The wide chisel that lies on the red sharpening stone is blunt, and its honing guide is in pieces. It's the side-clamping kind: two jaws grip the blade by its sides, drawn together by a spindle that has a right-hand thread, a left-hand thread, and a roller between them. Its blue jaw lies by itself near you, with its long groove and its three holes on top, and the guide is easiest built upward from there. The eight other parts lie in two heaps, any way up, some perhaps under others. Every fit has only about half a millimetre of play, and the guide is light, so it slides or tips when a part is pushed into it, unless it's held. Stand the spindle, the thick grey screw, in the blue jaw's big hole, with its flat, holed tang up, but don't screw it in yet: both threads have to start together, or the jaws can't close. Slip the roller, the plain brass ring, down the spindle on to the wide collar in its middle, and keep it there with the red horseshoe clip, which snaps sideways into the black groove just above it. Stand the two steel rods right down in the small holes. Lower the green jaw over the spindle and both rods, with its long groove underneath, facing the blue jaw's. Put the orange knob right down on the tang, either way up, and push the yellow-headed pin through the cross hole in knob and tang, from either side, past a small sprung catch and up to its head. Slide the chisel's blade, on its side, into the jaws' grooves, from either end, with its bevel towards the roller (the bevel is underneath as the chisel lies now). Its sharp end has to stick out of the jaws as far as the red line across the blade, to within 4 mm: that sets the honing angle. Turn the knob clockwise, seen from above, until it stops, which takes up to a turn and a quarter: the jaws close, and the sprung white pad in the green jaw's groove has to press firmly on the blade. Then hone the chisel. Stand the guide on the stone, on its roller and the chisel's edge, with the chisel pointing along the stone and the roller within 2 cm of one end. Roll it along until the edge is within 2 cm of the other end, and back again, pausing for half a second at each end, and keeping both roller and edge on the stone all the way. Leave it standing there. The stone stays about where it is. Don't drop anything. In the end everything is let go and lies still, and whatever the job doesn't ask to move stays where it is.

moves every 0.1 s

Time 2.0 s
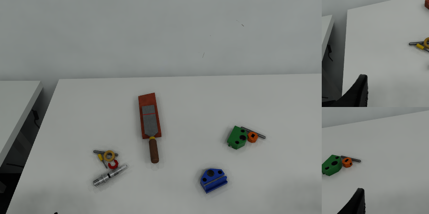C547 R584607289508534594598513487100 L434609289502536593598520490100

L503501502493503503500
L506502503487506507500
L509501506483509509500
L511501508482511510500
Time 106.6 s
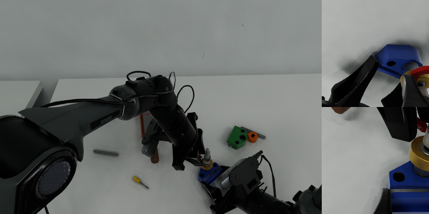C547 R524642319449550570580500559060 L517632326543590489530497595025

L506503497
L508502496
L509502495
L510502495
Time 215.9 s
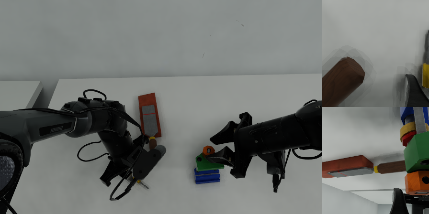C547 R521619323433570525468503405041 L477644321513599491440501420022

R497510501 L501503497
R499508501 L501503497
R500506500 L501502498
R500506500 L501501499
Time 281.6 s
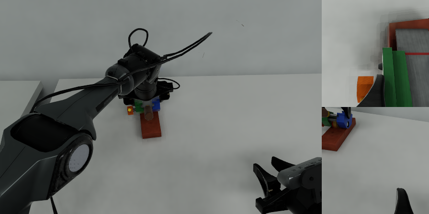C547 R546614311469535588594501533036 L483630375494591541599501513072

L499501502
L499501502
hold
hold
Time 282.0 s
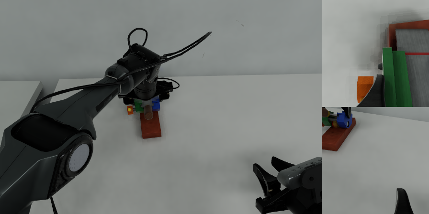C547 R546614311469535588594501533036 L483630375494591541599500513072

hold
hold
hold
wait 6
L501501497497500500500
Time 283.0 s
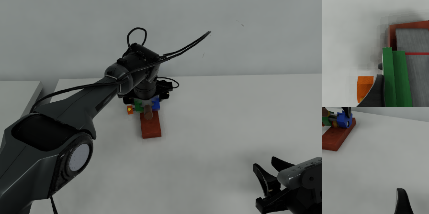C547 R546614311469535588594501533036 L483630375495591541599500513072

L502501494496500500500
L504501489496500500500
L505501483496500500500
L506501479497500500500
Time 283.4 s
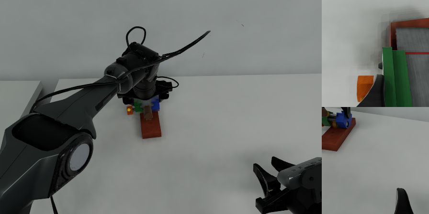C547 R546614311469535588594501533036 L482630374494592539599500513072

L506501476497500500500
L508502475
L509502475497501500500
L510502475
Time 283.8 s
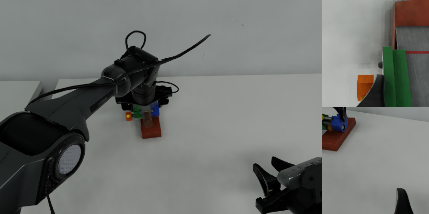C547 R546614311469535588594501533036 L482630368495593537599500514072

L510501475
L509502476
L509501478
L508501481498501500500
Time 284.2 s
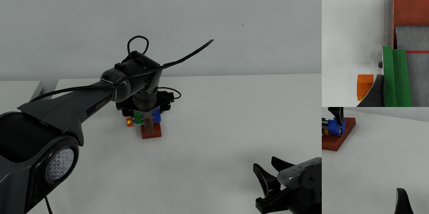C547 R546614311469535588594501533036 L483630363495593536599500514072

L507501485
L507501486
L507501485
L507501483
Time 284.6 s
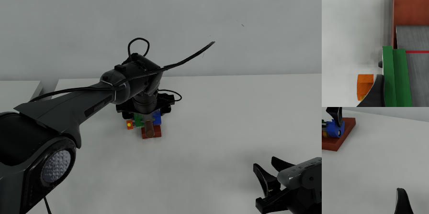C547 R546614311469535588594501533036 L484630361495593535599500514072

L508501483
L507501486
L506501489
L506501491
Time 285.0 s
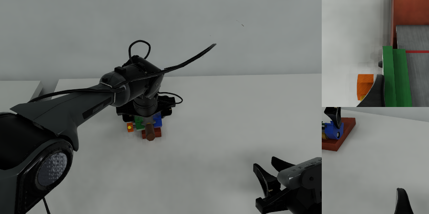C547 R546614311469535588594501533036 L484630359495593535599500515072

L506501492
L506501492
L506501492
L505501493
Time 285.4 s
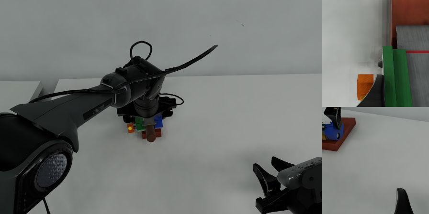C547 R546614311469535588594501533036 L485630358495593535599500514072

L504501495
L502501497
hold
hold
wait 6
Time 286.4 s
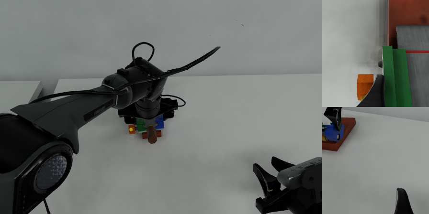C547 R546614311469535588594501533036 L485630357495594535599500513072

L500500500499500500518
L500500500499500500518
L499499501500500500510
L499498503
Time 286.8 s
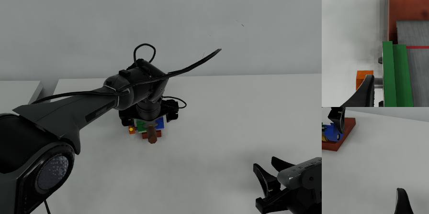C547 R546614311469535588594501533036 L486631356495594534599501513089

L499497504
L499497504
L499497503
L500497503
L501484498
L501472492
L501461488
L502456486
L503469489
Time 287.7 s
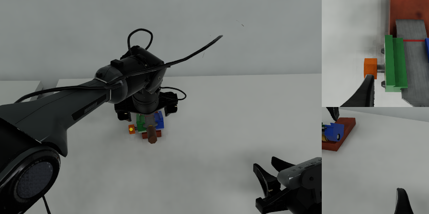C547 R546614311469535588594501533036 L485620353494594534599501514089

L503483493
L502493497
L502496498
L503496498
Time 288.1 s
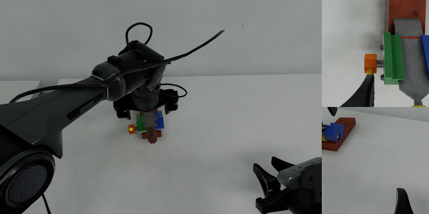C547 R546614311469535588594501533036 L485618352494594534599501514089

L503496498
L502496499
L501497500
L501498500
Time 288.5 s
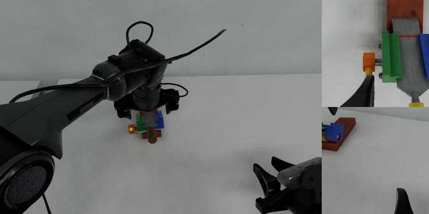C547 R546614311469535588594501533036 L486618352495594534599501514089

hold
hold
hold
hold
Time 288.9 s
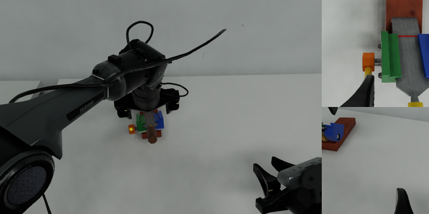C547 R546614311469535588594501533036 L486617352495594534599501514089

hold
hold
hold
hold
